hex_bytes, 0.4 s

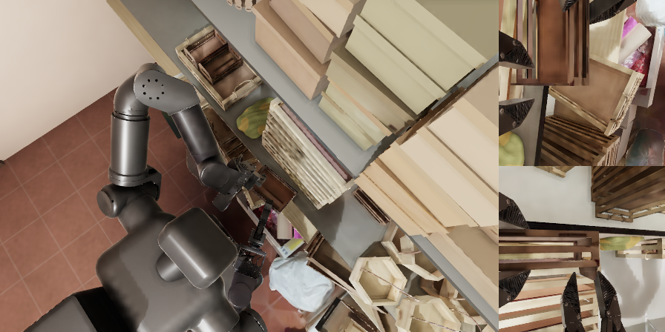R 74 1107 181, 35 2 94, 1 -100 1, 48. L 30 1056 286, 30 90 32, -74 0 67, 38. Camera 1531, 0 96 28, 100 0 0

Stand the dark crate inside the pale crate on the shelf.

800800800800800800F6783880086C800800800A5F
